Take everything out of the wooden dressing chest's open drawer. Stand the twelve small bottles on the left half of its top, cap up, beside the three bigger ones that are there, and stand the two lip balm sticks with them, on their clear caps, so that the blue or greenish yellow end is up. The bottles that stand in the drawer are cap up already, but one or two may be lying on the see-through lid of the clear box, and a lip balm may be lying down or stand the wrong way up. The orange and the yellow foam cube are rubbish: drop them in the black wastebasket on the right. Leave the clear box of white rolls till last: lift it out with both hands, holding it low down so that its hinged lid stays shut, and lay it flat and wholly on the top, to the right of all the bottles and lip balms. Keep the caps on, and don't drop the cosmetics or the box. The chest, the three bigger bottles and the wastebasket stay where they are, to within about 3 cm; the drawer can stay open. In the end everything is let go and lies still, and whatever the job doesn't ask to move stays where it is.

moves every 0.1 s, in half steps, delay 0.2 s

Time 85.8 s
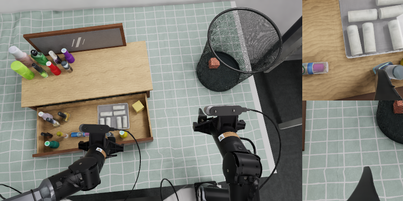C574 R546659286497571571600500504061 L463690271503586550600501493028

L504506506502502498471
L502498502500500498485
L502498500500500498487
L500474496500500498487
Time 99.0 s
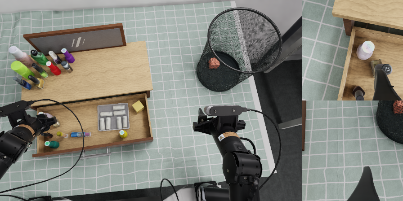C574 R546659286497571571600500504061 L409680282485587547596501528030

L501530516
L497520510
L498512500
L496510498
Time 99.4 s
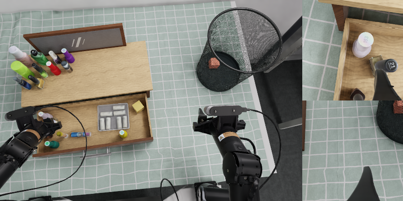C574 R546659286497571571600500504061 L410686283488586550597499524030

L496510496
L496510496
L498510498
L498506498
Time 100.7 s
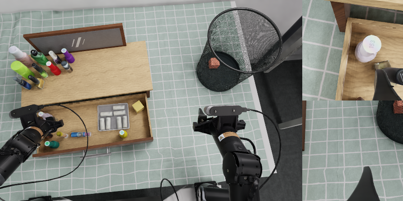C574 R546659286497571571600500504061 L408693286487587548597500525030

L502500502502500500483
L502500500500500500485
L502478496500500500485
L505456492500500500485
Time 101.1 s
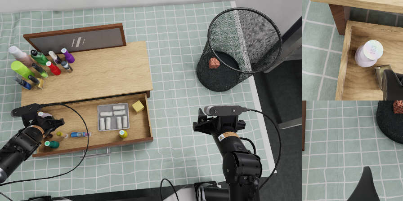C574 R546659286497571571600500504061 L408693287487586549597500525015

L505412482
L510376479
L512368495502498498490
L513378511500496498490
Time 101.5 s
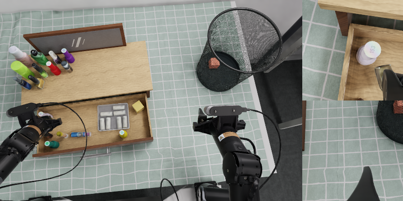C574 R546659286497571571600500504061 L408683285486586549596501527015

L514394559500492498490
L513404597500488498490
L512426627500486498490
L510442639500484498490
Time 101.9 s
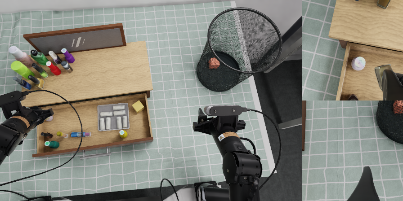C574 R546659286497571571600500504061 L410665294484586549595500531015

L507470617500488500490
L505492593498490500490
L502516550
L500528524
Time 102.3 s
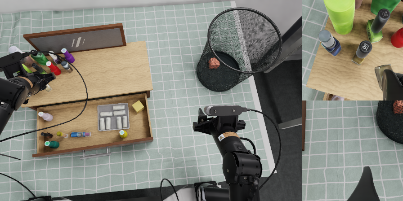C574 R546659286497571571600500504061 L412660315480586547592500538015

L500518506
L502504504
L502494504
L500492502
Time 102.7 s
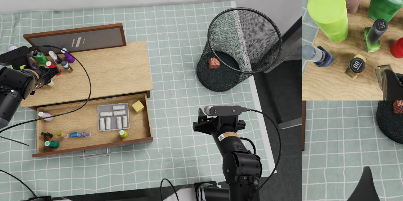C574 R546659286497571571600500504061 L412664317480587545592501539015

L500492502
L500492502
L500492502
L500492502
L500494502
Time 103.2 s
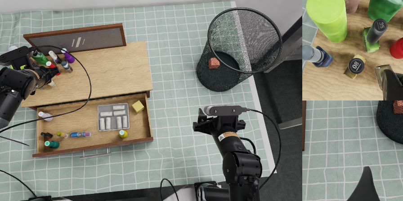C574 R546659286497571571600500504061 L412664318480587546592501539015

L500494502
L500494500
L500494500
L500494500
L500494500
L500496500
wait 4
L500508500
L500518500
L500524500
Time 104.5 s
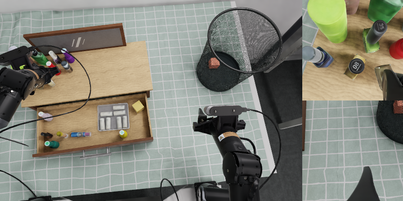C574 R546659286497571571600500504061 L412664318480586546592500539015

L500528498
L498526496500500500490
L498524496
L498518496498500500514
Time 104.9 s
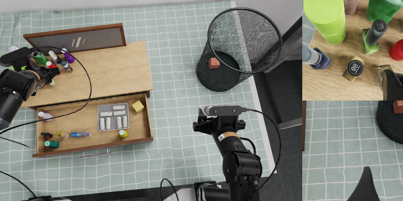C574 R546659286497571571600500504061 L412666318480586548592499539015

L500510496498500500514
L500506496498500500512
L500508496
L503490486
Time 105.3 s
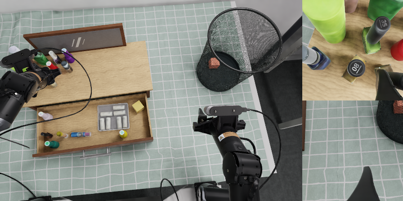C574 R546659286497571571600500504061 L412667318481585548592499539028

L508474477
L510466449496496500500
L509464429494494500500
L506498392492488497500
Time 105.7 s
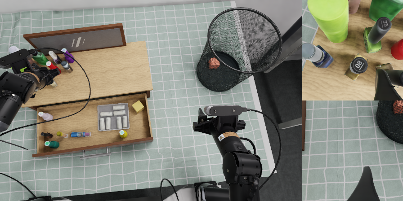C574 R546659286497571571600500504061 L412664316480585548592499540028

L494534363488482499500
L485568348486476497500
L481582350486474497500
L479592358486474497500
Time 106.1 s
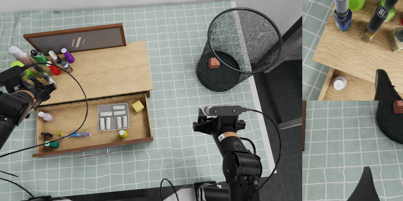C574 R546659286497571571600500504061 L411665296478587544588498548028

L478596366488476497500
L479592402492482497500
L479584434496488498500
L484568475
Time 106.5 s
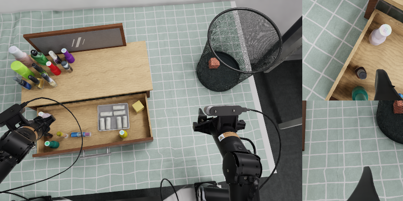C574 R546659286497571571600500504061 L407679274474590535580500560028

L488556497
L494536506
L494524502
L496516496494500504500
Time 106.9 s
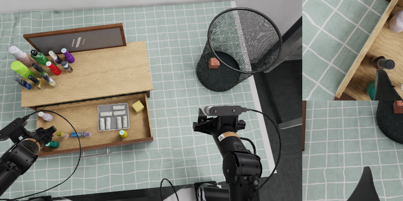C574 R546659286497571571600500504061 L405688272475590536579497561028

L496514494494500504500
L494512494494498504500
L494512494494498504500
L496510494494500504500
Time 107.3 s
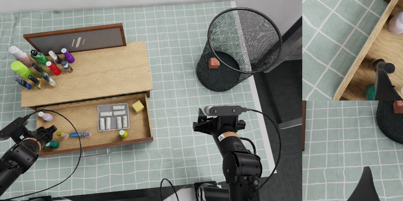C574 R546659286497571571600500504061 L405688272475590536579497561028

L496506494
L498504496
hold
hold
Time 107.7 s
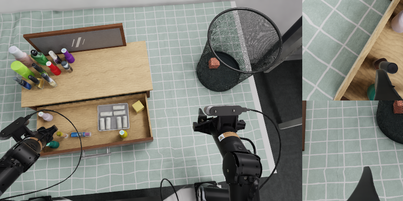C574 R546659286497571571600500504061 L405689272474590535579499561028

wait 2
L494518506500500500494
L487536513500498500494
L487540515
L495532520
L499516516504500498477
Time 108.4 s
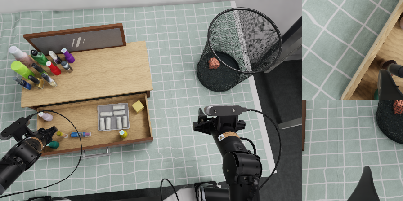C574 R546659286497571571600500504061 L403694272472591532579502562023

L501506510504500498477
L502500506504500498488
L502500504502500496488
L502476504502500498488
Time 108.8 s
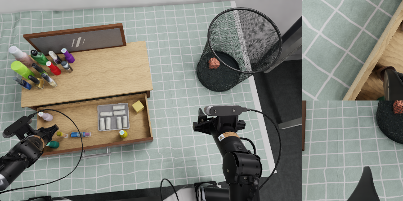C574 R546659286497571571600500504061 L403696273472590533579501561012

L504454504
L514410527502508496490
L523374546502514496490
L535360573502526496490
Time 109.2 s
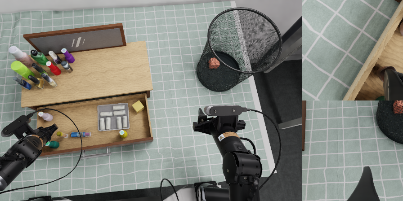C574 R546659286497571571600500504061 L403691275473590534580502561012

L543360590502530498490
L550378608502534498490
L555398618500536498490
L560426631500536498490
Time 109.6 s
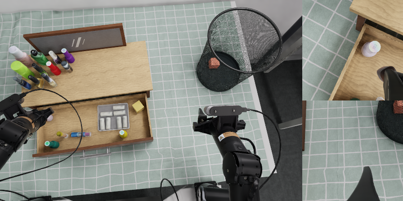C574 R546659286497571571600500504061 L409669289479590538587500549012

L566446637500534498490
L557482621500528498490
L547508600500520498490
L530526560500512498490
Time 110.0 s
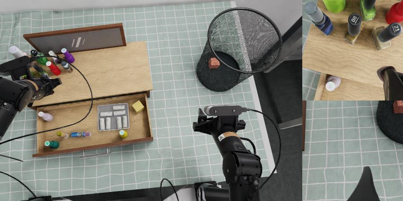C574 R546659286497571571600500504061 L419661312486590541595500531012

L516532531502506498490
L509516515504504496490
L507500511506502496490
L505492508506502496490
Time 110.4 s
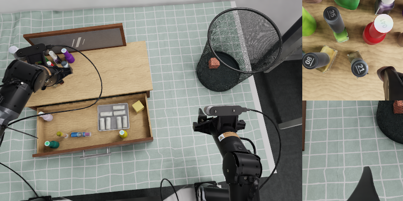C574 R546659286497571571600500504061 L422667318487591539596502527012

L506490506506500496490
L506490506506500496490
L506488506504500496490
L504490504
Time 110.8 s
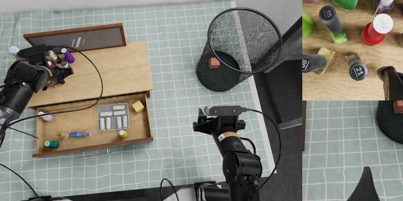C574 R546659286497571571600500504061 L422668319488591540596501526012

L504490502
L502490502
L502492502
L502492502
L500494502
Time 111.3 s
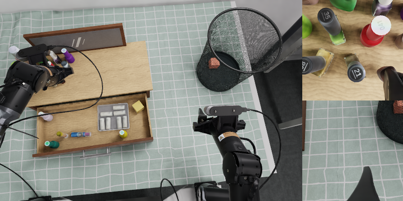C574 R546659286497571571600500504061 L423667319488591541596501526012

L500494500
hold
hold
hold
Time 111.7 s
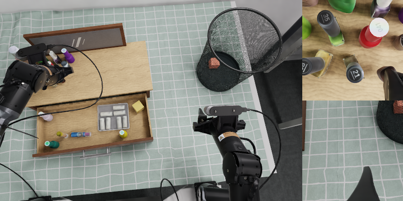C574 R546659286497571571600500504061 L423667319489590541596500526012

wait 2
R486486501498490494500 L500510500
R474474502497482488500 L500520500
R441484506496462474500 L500526498
R417502510495446464500 L500528496
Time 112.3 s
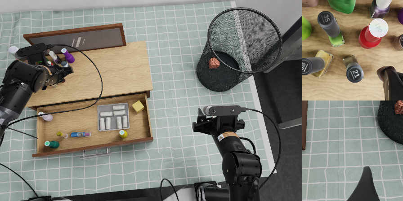C574 R544657286495570571599497510061 L423667319489590542597500526012

R407526511491432453495 L500526496
R409536513492426449495 L500522498
R413538513494422445493 L500514498500500500514
R417536514494418445495 L498510498500500502511
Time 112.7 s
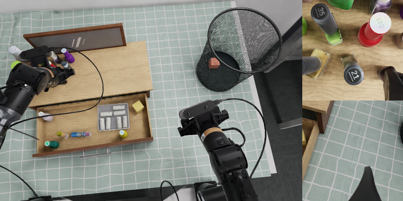C574 R529660287487575564587478544057 L423670319490590541597499526012

R419536514496418446494 L498508498500500502508
R421538514496416446500 L498508498
R423540512496416444495 L499488488
R423542512494416443500 L502466478
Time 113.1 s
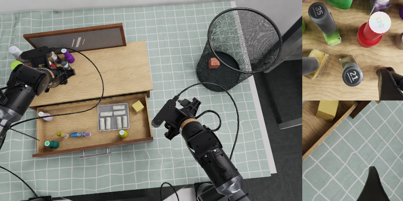C574 R515667290483583554549460578050 L423670319490590542597499526022

R423546510492416443494 L493458455498492502500
R423550510492418443495 L489458435500486502500
R419556510492418443500 L465500407502470504500
R417562512494418443500 L441544383504458506500
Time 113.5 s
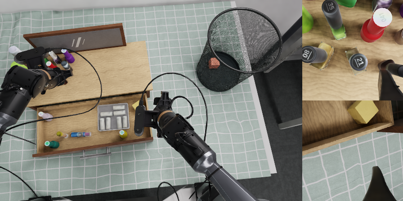C574 R502675292486589543494456590043 L422664314488590543596498529022

R427566515496428450500 L425584378504448506505
R437570517495440458500 L420598386508444507505
R464562519498464474500 L430596418510456505500
R485554519499482486500 L440590447510466505500
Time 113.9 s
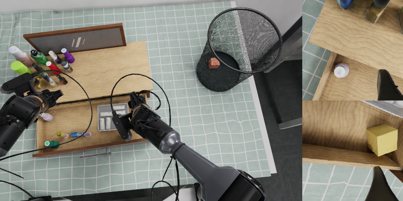C574 R488686294494593535447467579043 L411674294474588539584501554027

R497532514500494494500 L459572485506482502500
R499514510 L471558508504492502500
R502506506 L483536513
R504504506 L492524505
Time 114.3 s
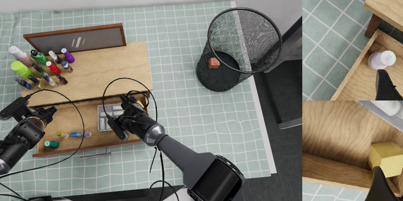C574 R485692295497594534439471574043 L403686288468586539576499565027

R504504506 L494514500
R504502506 L494512498
R504502504 L494512496
L494512496
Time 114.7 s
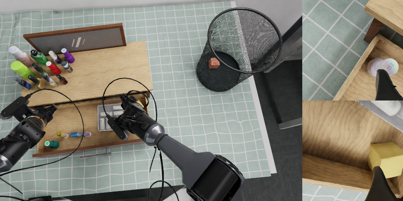C574 R486693296497594534439472574043 L403687290468586541576498565027

L496510496
L496506498
L498504498
hold
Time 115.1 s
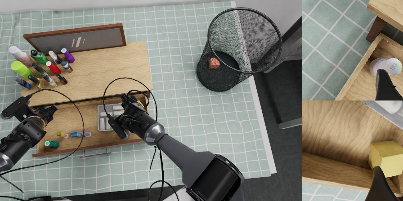C574 R486693296498594534439472574043 L402688289467586539576500565027

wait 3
R499520508 L495516510
R501540514500498500500 L489532517
R501548516 L487538519
R503548514 L489532517
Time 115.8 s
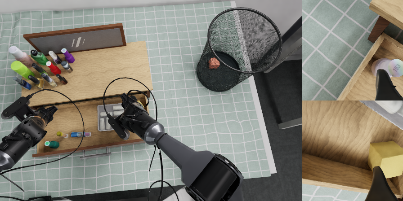C574 R486695297497594534439471574043 L401691290466586538576501565027

R503540510 L493518512502500498473
R502532506 L497506508502500498473
R502520502498500500460 L500500504502500498483
R504510498498500500460 L502500502500500498483
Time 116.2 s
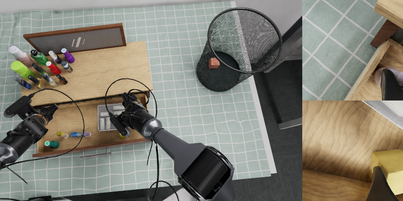C574 R486702300497594535438471573043 L400695292466586538576501565017

R504504496498502498465 L504478498500500498483
R504504494498502498465 L508456497
R505480484498502498465 L519408491512508495490
R506456474 L527366488523514494490
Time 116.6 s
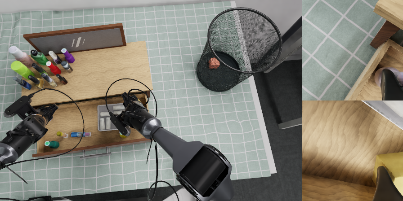C574 R486702301497594535438471573035 L400694292467586538576501565017

R516412471500506502490 L541340493531522492490
R524378472502512506490 L552334498531528492490
R541348487507524513490 L567344517525534494490
R558334500511532517490 L580354532518538497490
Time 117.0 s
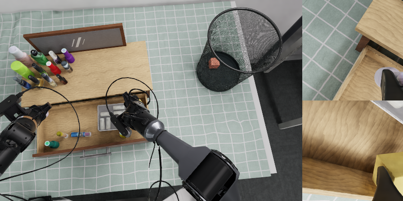C574 R488692298497593536441470575035 L405672291474581553581489558017

R579332516512542521490 L590394561504538502490
R589336523514550523490 L598428586494536506490
R598344527514554527490 L598486606481532511490
R604350532516558529490 L596522614475530512490
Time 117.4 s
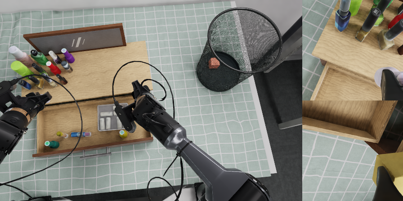C574 R498665301496590544460458581035 L417652301484578561590486541017

R614360537518560529490 L577544598477524510490
R617368541520560532490 L562552579479518508490
R627382546520560532490 L539548543486512505490
R635394550520560534490 L523540520492508501490
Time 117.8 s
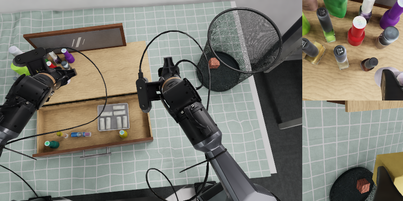C574 R517641310499583555495445583035 L430660319486585552595498530017

R642416555520558532490 L512518505
R646436561520554532490 L510500503
R649470569518550529490 L510494503
R651492576518546527490 L508492501
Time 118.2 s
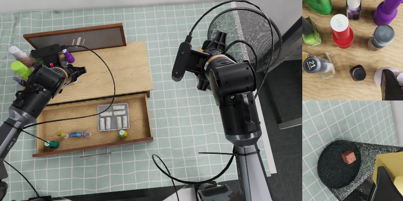C574 R542626319508576564532437571035 L432666321485587548596501528017

R631514572518536523490 L508492501
R613526565517528517490 L506494500
R577530548513516513490 L504494500
R550536532509510509490 L502494500
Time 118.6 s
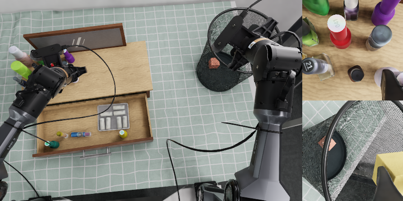C574 R567628330514572568556438555035 L433666321486587548596500527017

R521524518506504506490 L502494500
R503510510 L500494500
R498500506 L500494500
R496498502 L500494500
